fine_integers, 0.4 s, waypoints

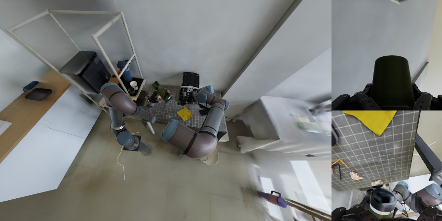R 393 -162 268, 8 76 -65, -97 21 13, 88. L 516 55 321, 56 -38 73, -78 6 62, 78. Camera -159 -95 1037, 49 6 -87, 8 -100 -3
39312,-16214,26833,-14617,19357,8242,8759,51557,5471,32142,7752,2245,13052,7795

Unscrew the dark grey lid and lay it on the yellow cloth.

39282,-9476,21676,-17683,14970,10232,8760,40681,603,36814,9255,-5382,13939,3795
